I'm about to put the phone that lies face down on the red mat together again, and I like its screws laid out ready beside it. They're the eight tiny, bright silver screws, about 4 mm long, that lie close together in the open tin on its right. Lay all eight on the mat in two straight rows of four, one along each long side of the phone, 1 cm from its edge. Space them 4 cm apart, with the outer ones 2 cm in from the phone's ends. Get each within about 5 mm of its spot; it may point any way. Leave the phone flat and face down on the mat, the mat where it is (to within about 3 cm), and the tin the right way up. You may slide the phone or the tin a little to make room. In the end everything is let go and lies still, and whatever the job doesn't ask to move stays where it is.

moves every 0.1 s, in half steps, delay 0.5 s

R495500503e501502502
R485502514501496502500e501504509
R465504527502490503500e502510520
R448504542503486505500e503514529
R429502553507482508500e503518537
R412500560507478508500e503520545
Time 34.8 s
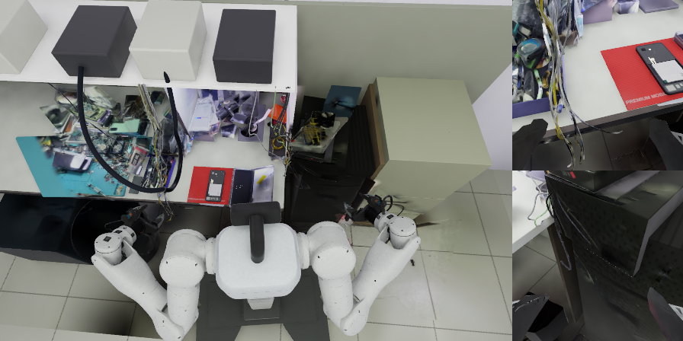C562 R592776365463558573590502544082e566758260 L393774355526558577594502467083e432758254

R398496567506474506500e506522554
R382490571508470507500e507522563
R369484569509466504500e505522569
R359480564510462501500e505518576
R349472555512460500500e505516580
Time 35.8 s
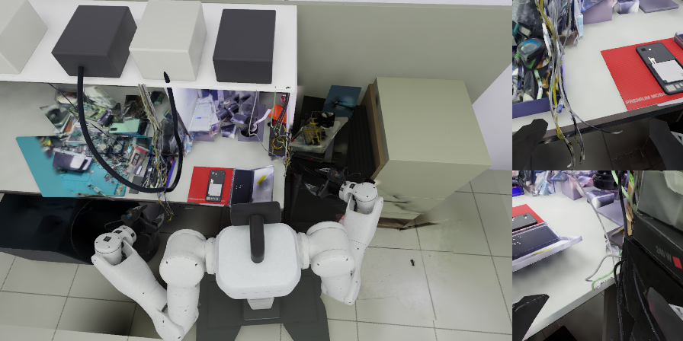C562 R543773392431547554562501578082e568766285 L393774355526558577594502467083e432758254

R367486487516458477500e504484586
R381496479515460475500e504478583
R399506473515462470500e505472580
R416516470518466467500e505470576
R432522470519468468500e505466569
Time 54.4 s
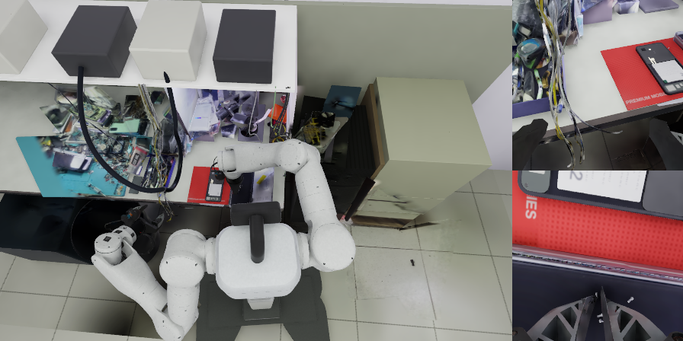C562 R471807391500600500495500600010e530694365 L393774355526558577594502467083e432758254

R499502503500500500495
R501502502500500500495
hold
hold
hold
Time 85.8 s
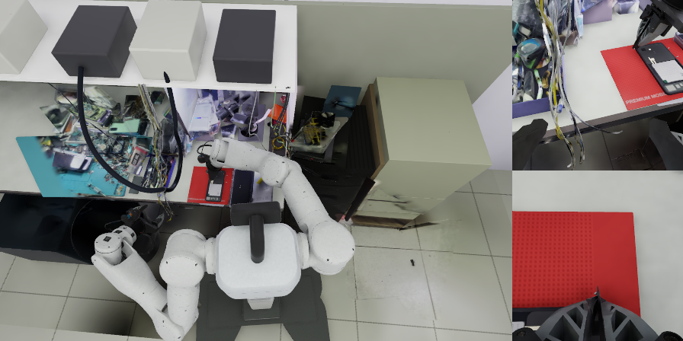C562 R435807412459590511512493599004e517710360 L393774355526558577594502467083e432758254

R500506500
R501508502
R501508502
R500506500
hold
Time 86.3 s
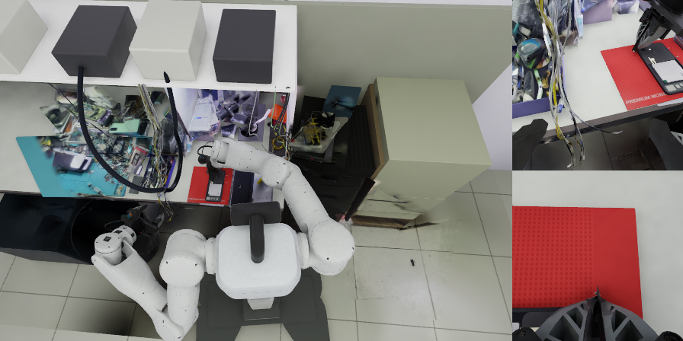C562 R435809412459590511511493599004e517712360 L393774355526558577594502467083e432758254

hold
hold
hold
R500498500502500499514
R500498500502500499508
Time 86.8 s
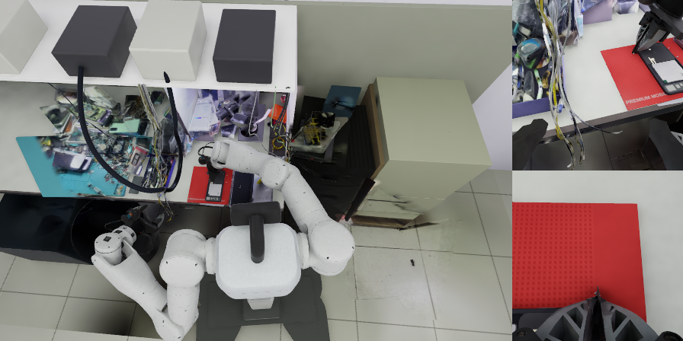C562 R435810412459590512512493599004e517714359 L393774355526558577594502467083e432758254

R503492498
R504484500
R509476499
R511474496
R514474496
R505482497
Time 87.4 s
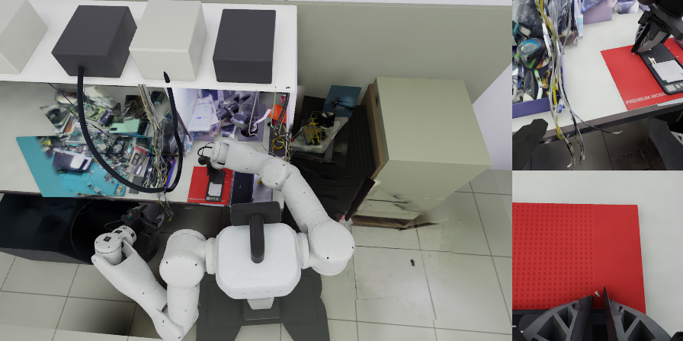C562 R435810412459590512511492599012e518712360 L393774355526558577594502467083e432758254

R500492500e511504503
Re508508502
R497500495
hold
hold
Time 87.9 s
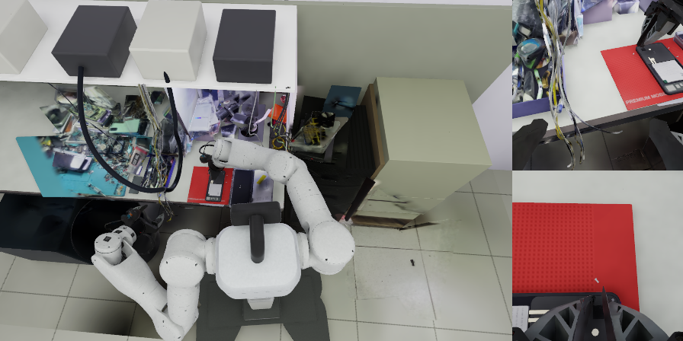C562 R438804412459590512511492599012e522708363 L393774355526558577594502467083e432758254

hold
hold
hold
hold
R510500490500492496500e506492503
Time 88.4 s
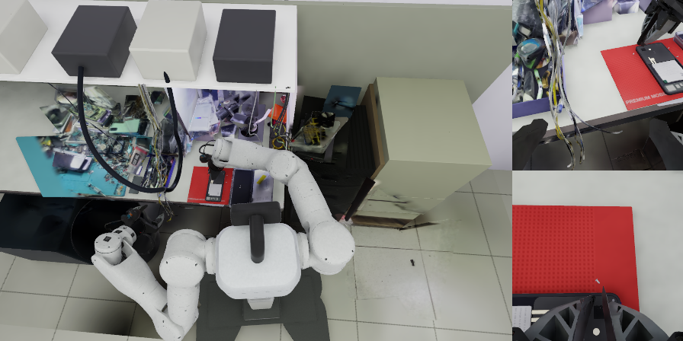C562 R438804412459590512511492599012e524707363 L393774355526558577594502467083e432758254

R539500463502470483500e517470509
R584500437504448467500e531444514
R627498424502438455500e540426514
R654494427500440449500e540424509
R648488444501450453500e537432504
R604488465498470469500e523454500
R543494487498488489500e509480499
R510500497
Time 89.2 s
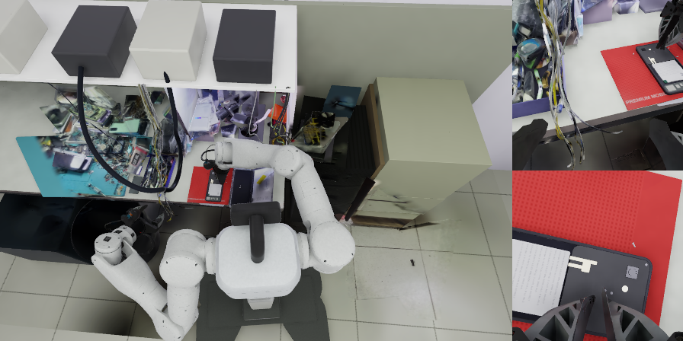C562 R454804400477597503477492597012e528700365 L393774355526558577594502467083e432758254

hold
hold
hold
hold
hold
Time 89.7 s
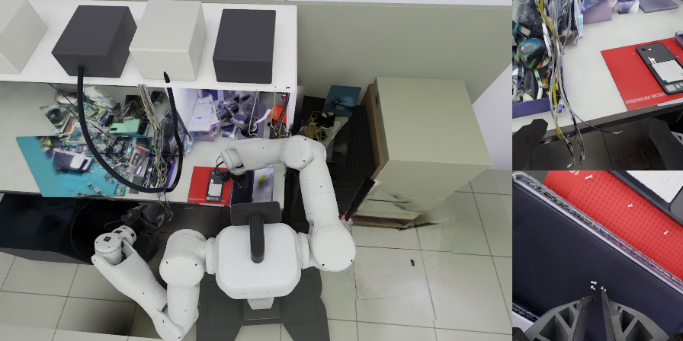C562 R475802393499600500453500588012e534689366 L393774355526558577594502467083e432758254

hold
R499502498
R498506497
R498508497
R497510495
R496508498
R497508499
R497508499
R497508499
R498508501
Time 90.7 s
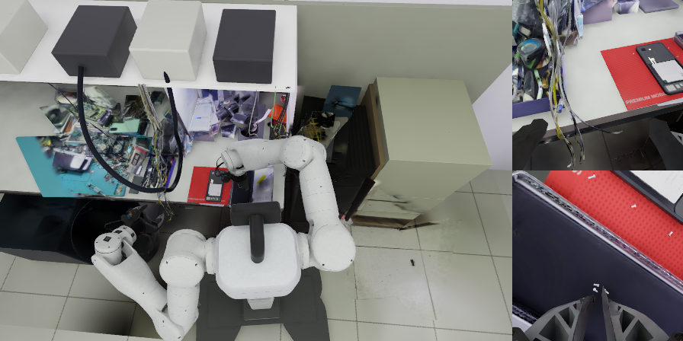C562 R475804392499600500452500588012e534690366 L393774355526558577594502467083e432758254

R499508503
R499510503
R498508501
hold
hold
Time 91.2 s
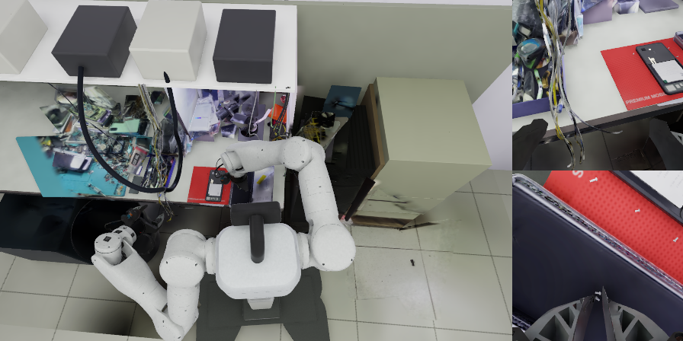C562 R475805391499600500452500588012e533691366 L393774355526558577594502467083e432758254

hold
hold
hold
hold
hold
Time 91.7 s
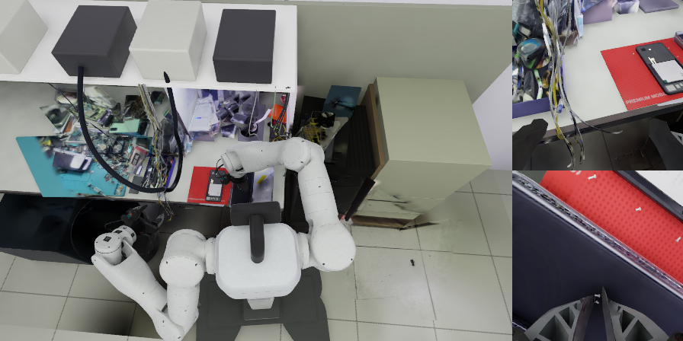C562 R475807392499600500453500588011e533692366 L393774355526558577594502467083e432758254

R500502500502500499495
R500502500502500499495
R500502500500500500495
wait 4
R500490500500500500508
R500478500
R500468500
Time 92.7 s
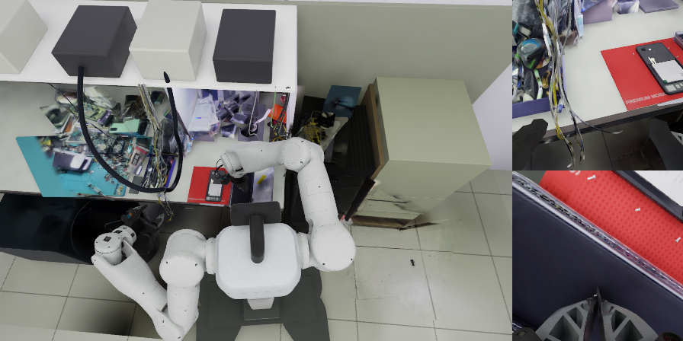C562 R475806392500600500453500588004e533691366 L393774355526558577594502467083e432758254

R498478501
R498490501
hold
hold
hold
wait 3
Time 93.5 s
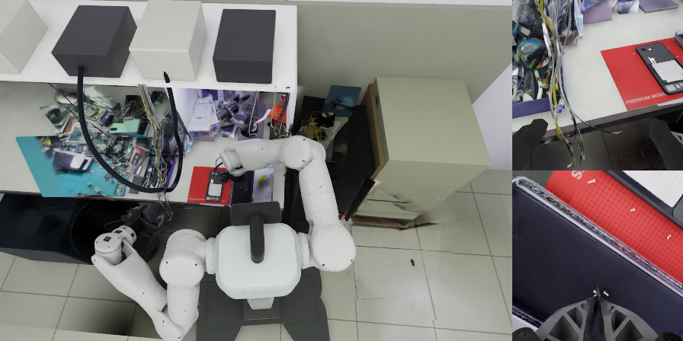C562 R475802392500600500453500588004e533689365 L393774355526558577594502467083e432758254

R489502502501504502500e496506500
R458506511501512509500e486520499
R417508520499522519500e473538497
R390510529499532526500e463554496
R380510533498538529500e457562490
R384510531495542528500e455566487
R396510528492544526500e457564481
R416510523490542522500e461556481
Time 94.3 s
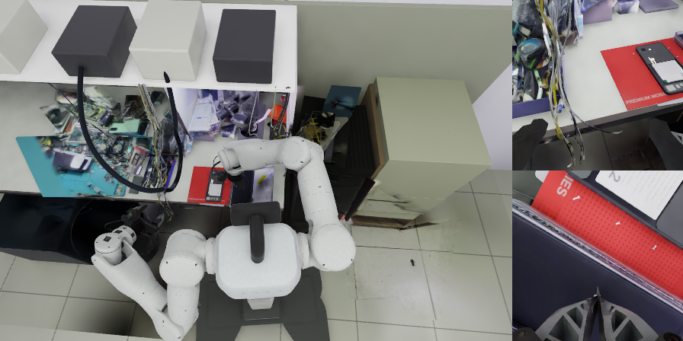C562 R466803394493600500461497592004e530693365 L393774355526558577594502467083e432758254

R441510518491534517500e471544482
R468508512494520510500e484526488
R489504504499508505500e495510496
hold
hold
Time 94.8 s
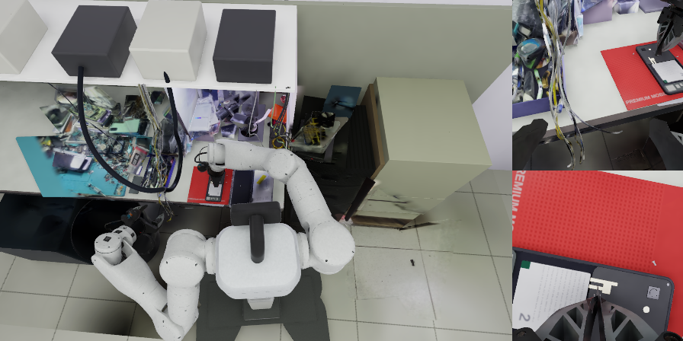C562 R438805401470595502499497600004e521706362 L393774355526558577594502467083e432758254

hold
hold
R498504501
R498508501
R500510500
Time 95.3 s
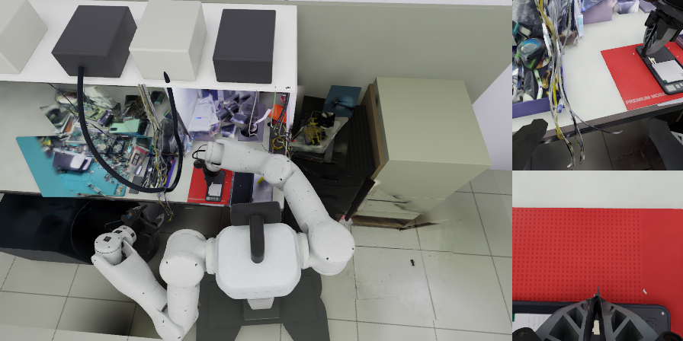C562 R435806402466594503508500600004e518711360 L393774355526558577594502467083e432758254

R502510499
R500510500
R500510500
R500508500
R502508499
R502508499
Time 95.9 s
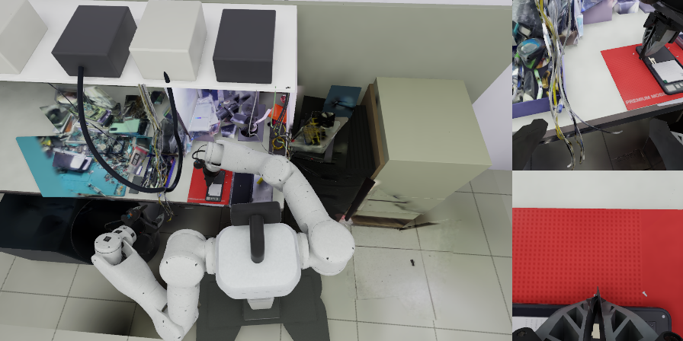C562 R434807402465594503508500600004e517712360 L393774355526558577594502467083e432758254

R502510499
R500510500
R499510498
R500506500
R502504499e502512499
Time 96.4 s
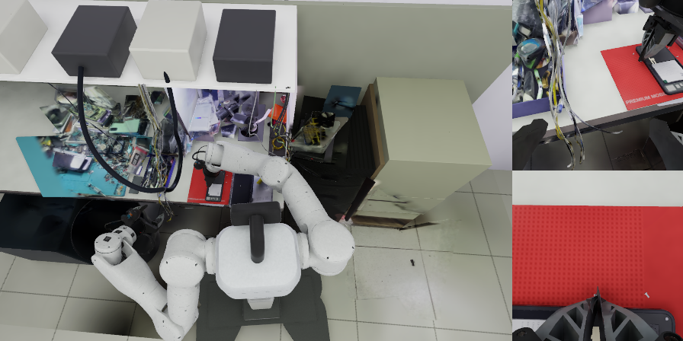C562 R434808402465594503508500600004e516713359 L393774355526558577594502467083e432758254

Re503510498
R500502496
R500502496
R500502496
hold
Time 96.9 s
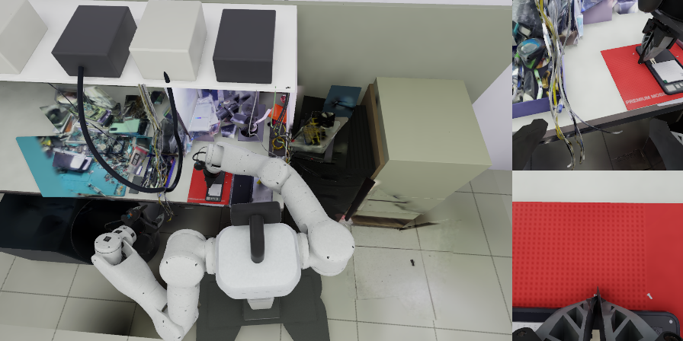C562 R434810403466594504507499600004e516714359 L393774355526558577594502467083e432758254

hold
hold
R500500500499500498514
R500500500499500498508
R502492499
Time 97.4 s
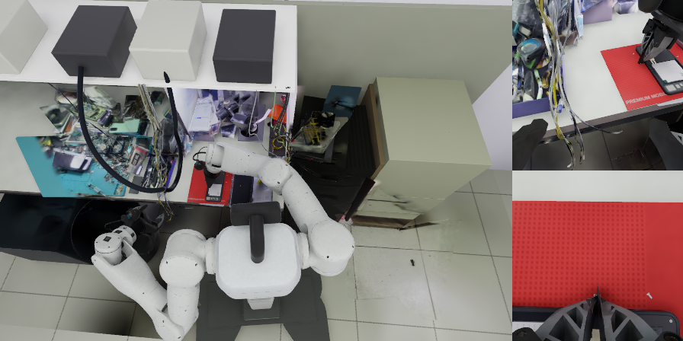C562 R434810402465594503508500600004e516715359 L393774355526558577594502467083e432758254

R503486501
R506476503
R508470502
R510470501
R503482501
R499492503
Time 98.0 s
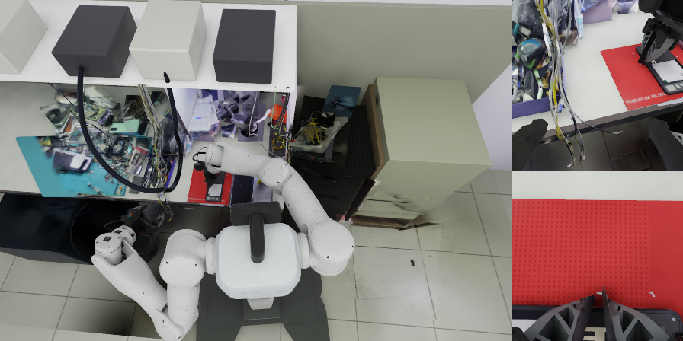C562 R435809402466594502508500600012e517714359 L393774355526558577594502467083e432758254

R499496503
R499496503
R499496503
R499496503
hold
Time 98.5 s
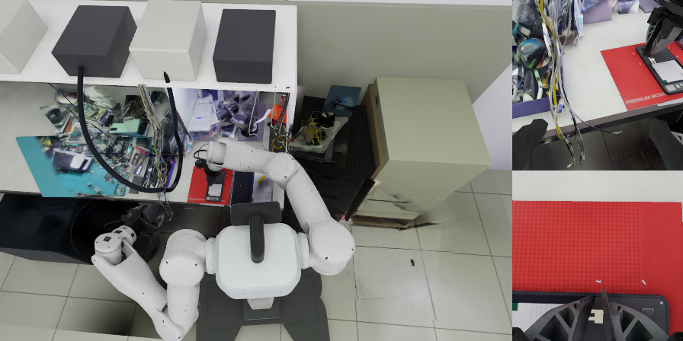C562 R437805402466594502508500600012e521711362 L393774355526558577594502467083e432758254

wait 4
R506498499e504494502
R523496496500502493500e512478509
R554496489500502484500e521458513
R585496483499504478500e530440515
R617498483499508470500e536428514
R636498479497510467500e536426509
R638498478497512467500e533432504
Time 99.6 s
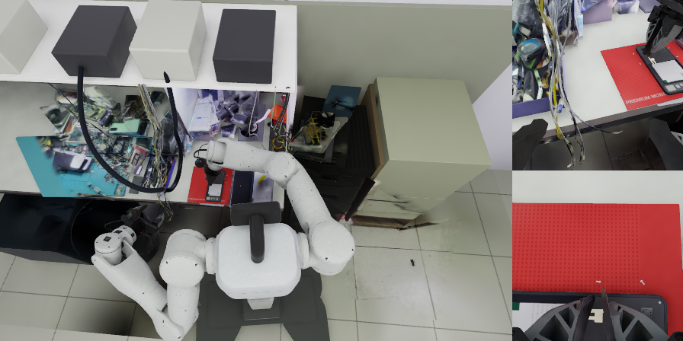C562 R438804402468595503509500600012e523707362 L393774355526558577594502467083e432758254

R621496481497510471500e526444501
R579496484496506481500e516464500
R535498493498504492500e506486499
R511502498
R504502500
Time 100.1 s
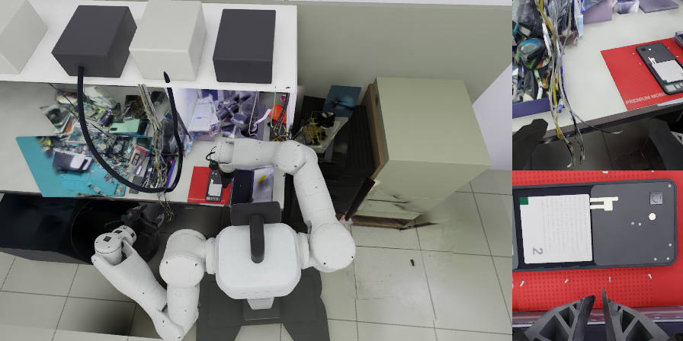C562 R466803397492600501518500598012e529694365 L393774355526558577594502467083e432758254

hold
hold
hold
R501504497
R499508498
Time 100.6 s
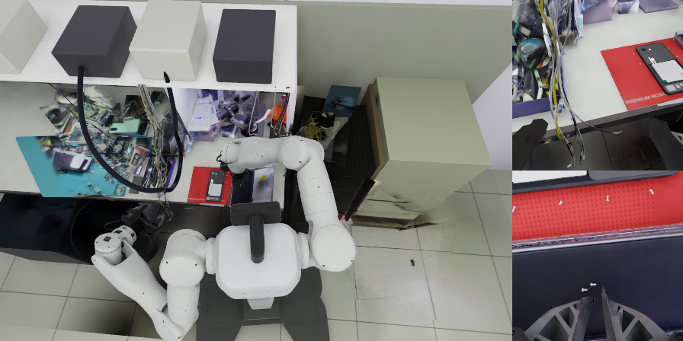C562 R476802395500600500521500598012e531688365 L393774355526558577594502467083e432758254

R498510497
R496508498e474488492
R495508499e472486491
R501504506
R499506503
R497508499
R497508499
R498508501e485498495
R497510499e485496495
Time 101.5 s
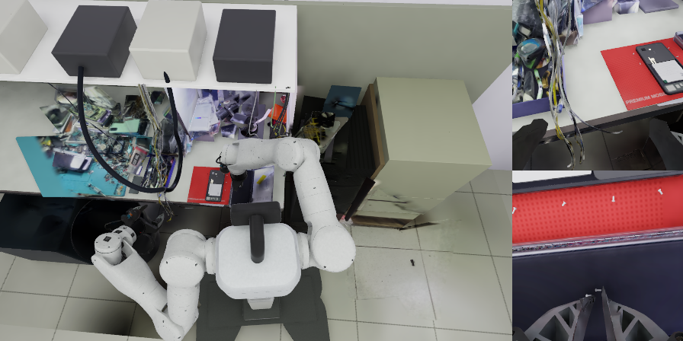C562 R476804394500600500521500598012e528687364 L393774355526558577594502467083e432758254

R501506502
hold
hold
hold
hold
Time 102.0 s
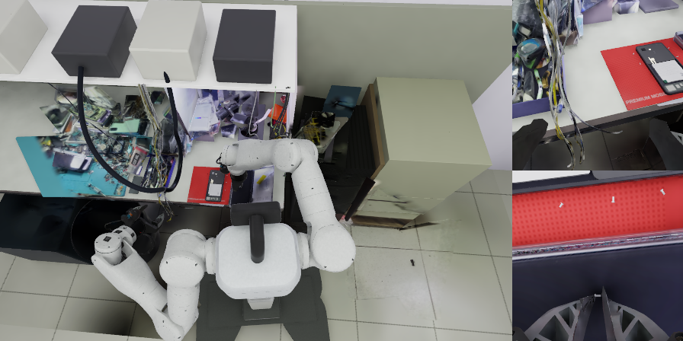C562 R475807394500600499521501598012e526687364 L393774355526558577594502467083e432758254

R501502502502498499495
R501502502502498499495
R501502502500500500495
hold
R504502502
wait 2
R503490501500500500508
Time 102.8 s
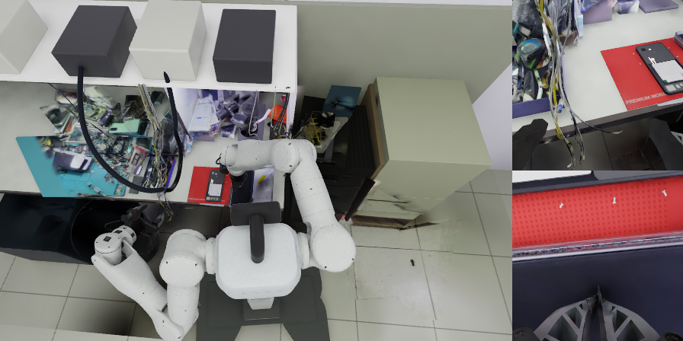C562 R475807394500600499520501598003e526687363 L393774355526558577594502467083e432758254

R503478501
R499468498
R495478496
R495490496
R495496496
R495496496
R495496496
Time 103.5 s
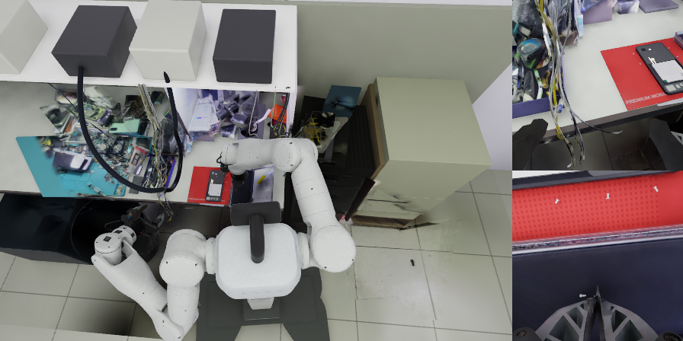C562 R476804395500600500521500598004e526686363 L393774355526558577594502467083e432758254

R496496498
hold
hold
hold
hold
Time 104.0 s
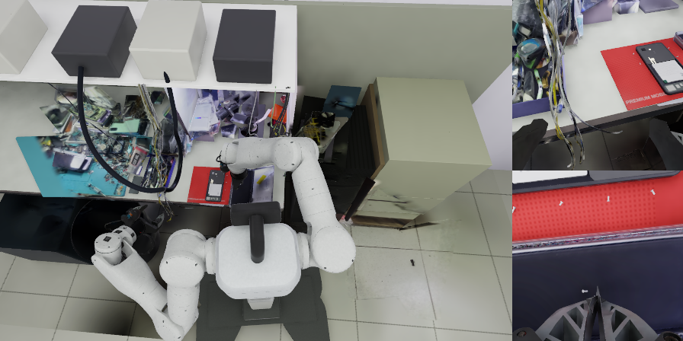C562 R476802395500600500521500598004e526685363 L393774355526558577594502467083e432758254

R443508498504496511500e489520502
R325516493510494538500e468566500
R242510481512498560500e450600494
R291498478504504551500e459584489
R411498490500506523500e482540492
R481500504500504504500
R500500504
hold
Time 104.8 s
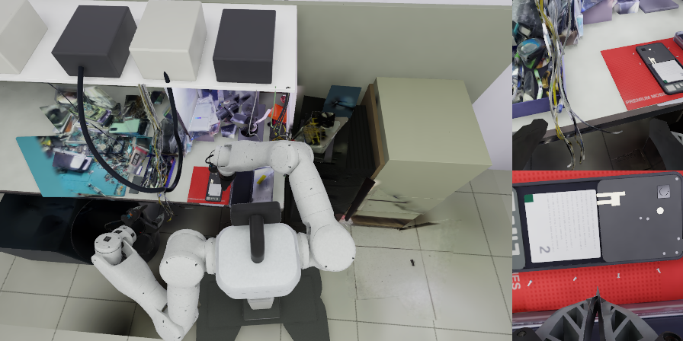C562 R445804393476597506518498598004e523692363 L393774355526558577594502467083e432758254

R502502503
R502502503
hold
hold
hold
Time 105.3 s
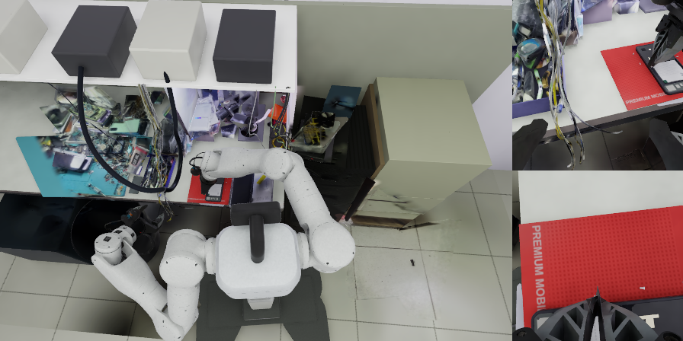C562 R433803392467594506520501598004e518700362 L393774355526558577594502467083e432758254

hold
R500506500
R500510500
R499512498
R497510499
R499510498e508520502
R500510500e511522503
R496508498
R497506499
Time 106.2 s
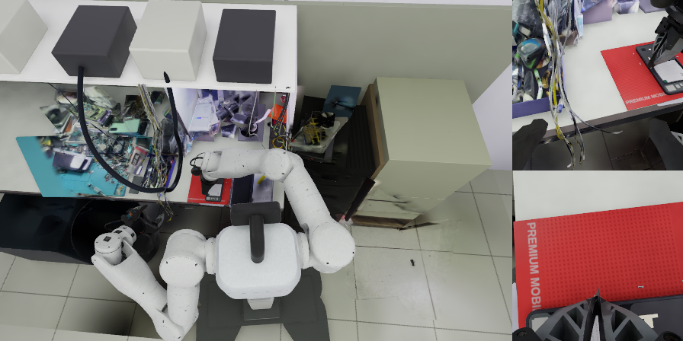C562 R433805392467594507521500598004e518701361 L393774355526558577594502467083e432758254

R499506498
R499506498
R500504500
R500504500
R499506498e507516500
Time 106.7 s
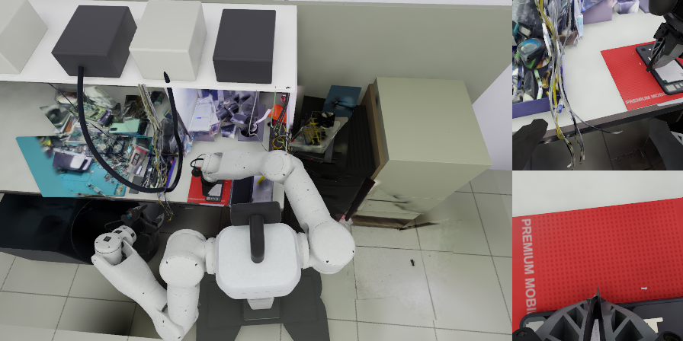C562 R433807392467594507521500598004e519705362 L393774355526558577594502467083e432758254

R499508498e507518500
R496508498
R498506501
R497504499
hold
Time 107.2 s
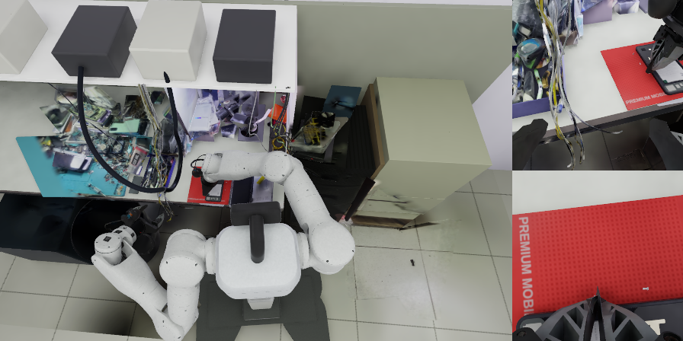C562 R434809392467594507520499598004e519706361 L393774355526558577594502467083e432758254

hold
hold
hold
R500500500501500502514
R502500499501500502507
